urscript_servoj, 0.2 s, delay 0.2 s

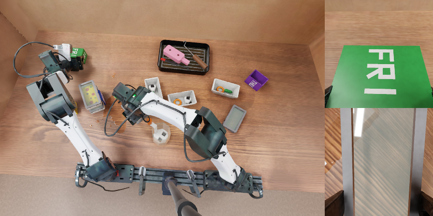R joints 59 129 106 -56 4 12, 259 153 67, 16 12 -98, 72 -70 3, 70. L joints 33 139 92 13 29 18, 556 518 45, 87 -1 -49, -1 -100 1, 81. Camera -19 39 858, 37 1 -93, 6 -100 1
servoj([1.0367, 2.2472, 1.8456, -0.9843, 0.0737, 0.2020]) # right
rq_move(68) # right
servoj([0.5796, 2.4194, 1.5979, 0.2351, 0.5103, 0.3165]) # left
rq_move(38) # left

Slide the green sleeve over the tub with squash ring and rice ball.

servoj([0.9838, 2.1527, 2.0430, -1.1813, 0.0174, -0.0378]) # right
rq_move(178) # right
servoj([0.5801, 2.4013, 1.5962, 0.2348, 0.5135, 0.3161]) # left
rq_move(148) # left
